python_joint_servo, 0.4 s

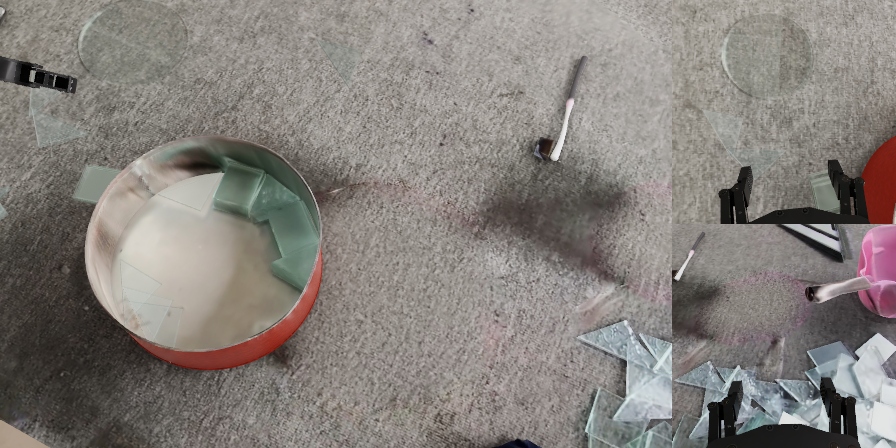R joints -5 16 23 -115 -8 55 47, 476 -321 147, 79 23 -56, 27 -96 -2, 72. L joints 2 67 -14 -84 -68 68 -7, 433 559 133, 52 -4 -85, 14 -98 13, 72. Camera 135 10 826, 38 20 -90, 46 -89 0
right.servo_j([-0.088, 0.280, 0.402, -2.006, -0.147, 0.955, 0.820])
right.gripper.move(0.072)
left.servo_j([0.040, 1.171, -0.252, -1.459, -1.189, 1.187, -0.117])
left.gripper.move(0.072)

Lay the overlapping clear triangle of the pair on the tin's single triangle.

left.servo_j([-0.902, 0.999, 0.688, -0.734, -1.513, 1.189, 0.383])
